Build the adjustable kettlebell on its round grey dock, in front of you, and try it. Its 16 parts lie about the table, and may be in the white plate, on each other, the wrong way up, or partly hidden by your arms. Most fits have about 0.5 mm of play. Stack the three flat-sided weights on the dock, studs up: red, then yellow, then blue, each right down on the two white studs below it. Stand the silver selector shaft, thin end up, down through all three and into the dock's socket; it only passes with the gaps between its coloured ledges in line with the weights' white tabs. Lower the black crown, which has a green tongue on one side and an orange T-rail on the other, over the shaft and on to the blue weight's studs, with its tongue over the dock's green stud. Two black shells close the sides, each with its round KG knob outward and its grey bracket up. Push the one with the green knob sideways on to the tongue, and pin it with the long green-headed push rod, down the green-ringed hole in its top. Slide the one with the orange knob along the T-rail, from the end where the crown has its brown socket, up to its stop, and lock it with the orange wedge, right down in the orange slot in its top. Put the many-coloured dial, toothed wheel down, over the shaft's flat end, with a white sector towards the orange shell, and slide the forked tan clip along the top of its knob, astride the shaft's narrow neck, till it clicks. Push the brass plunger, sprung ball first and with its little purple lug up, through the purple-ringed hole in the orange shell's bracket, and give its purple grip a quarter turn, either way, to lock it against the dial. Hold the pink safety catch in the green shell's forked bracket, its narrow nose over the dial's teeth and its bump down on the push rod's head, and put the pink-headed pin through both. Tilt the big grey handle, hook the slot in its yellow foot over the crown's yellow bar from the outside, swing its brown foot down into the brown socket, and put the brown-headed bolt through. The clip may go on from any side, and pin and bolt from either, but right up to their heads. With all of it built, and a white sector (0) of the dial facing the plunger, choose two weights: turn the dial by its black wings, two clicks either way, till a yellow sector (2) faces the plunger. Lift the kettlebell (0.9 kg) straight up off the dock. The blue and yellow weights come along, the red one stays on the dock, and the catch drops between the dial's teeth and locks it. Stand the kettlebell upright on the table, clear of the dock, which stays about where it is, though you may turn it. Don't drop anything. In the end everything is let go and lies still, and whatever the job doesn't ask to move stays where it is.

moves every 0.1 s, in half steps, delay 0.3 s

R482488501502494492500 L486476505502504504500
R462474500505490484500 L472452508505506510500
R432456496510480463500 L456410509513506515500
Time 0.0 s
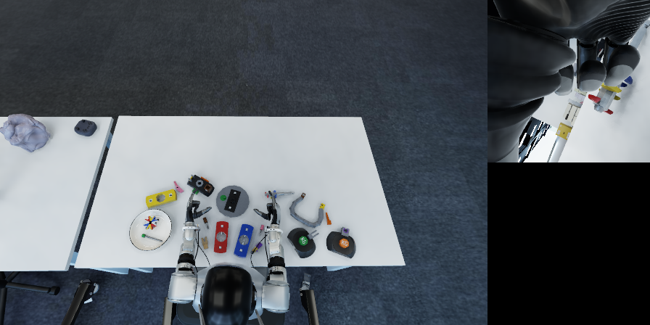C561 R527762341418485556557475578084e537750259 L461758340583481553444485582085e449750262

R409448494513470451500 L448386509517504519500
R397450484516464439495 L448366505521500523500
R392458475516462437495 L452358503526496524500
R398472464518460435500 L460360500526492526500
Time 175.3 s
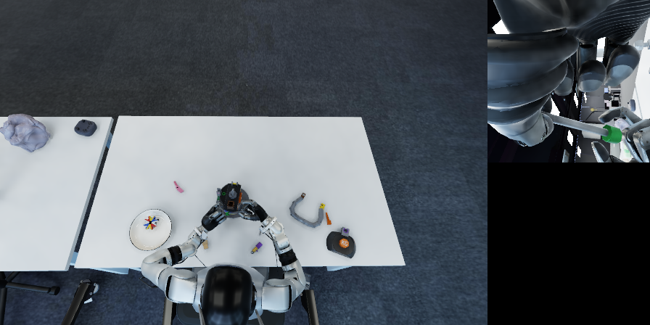C561 R500719319426442467474480594005e552743264 L481731322531406513545527585024e427733273

L504494498
L504490500
L504492500
L504492498
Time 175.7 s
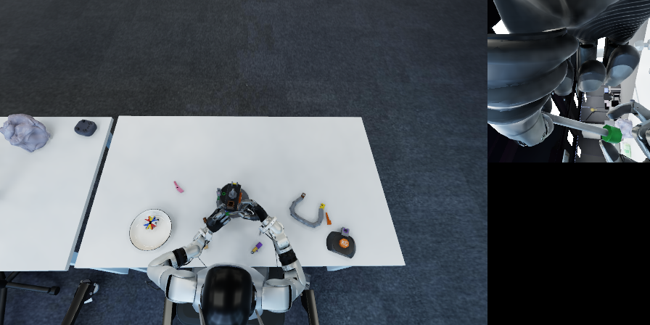C561 R500719319426442467475479594005e552743264 L483733322526405516547527584024e430738272

L504494498
L504494498
L502494500
L500496500
hold
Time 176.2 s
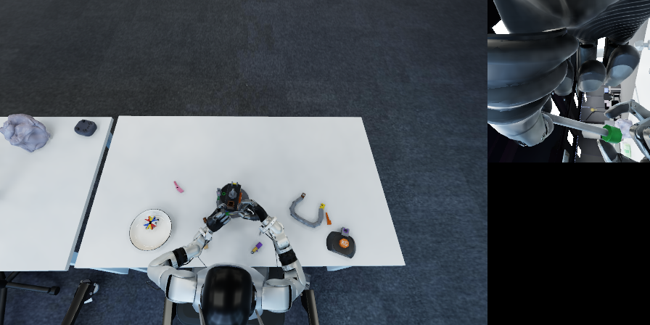C561 R500719319426442467475479594005e552743264 L484732322526405515547526584024e430738272

hold
hold
hold
L508504496
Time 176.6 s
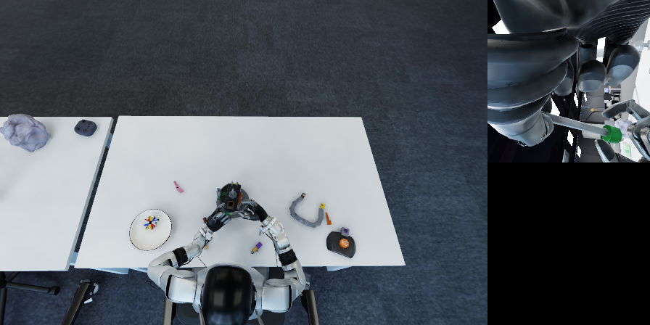C561 R500719319426442467475479594005e552743264 L484732322525404514548525584024e431738272

L512506493
L513508491
L513514489498498502500e515522477
L511516489e516524473
L511512491500496502500
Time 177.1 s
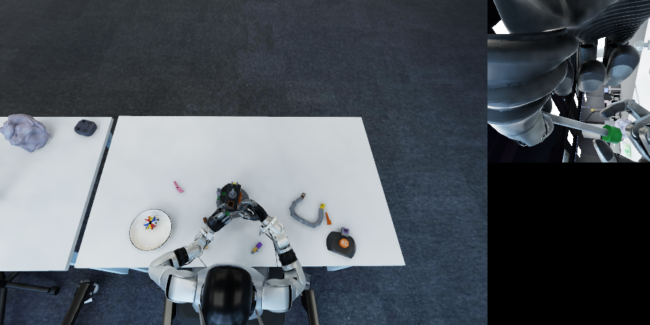C561 R500719319426442467475479594005e552743264 L485731321524404514548524584024e432739272

L508506496
L508506496500498504490
L506506498498498502490
L506506498498498502480e507510488
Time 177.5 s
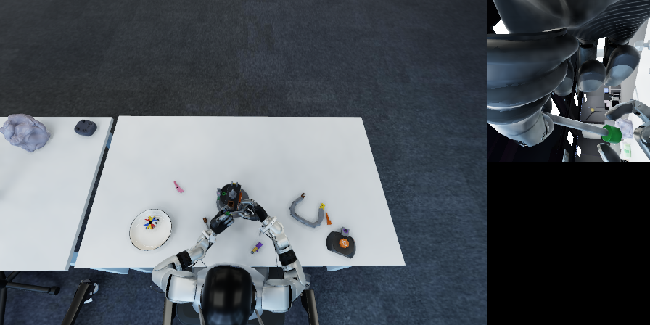C561 R500719319426442467475479594005e552743264 L487733320524404514547524585024e434742269

L504506498498498502484e507508488
L502506498498500502491
L502506498498500502491
L502506498498500502491
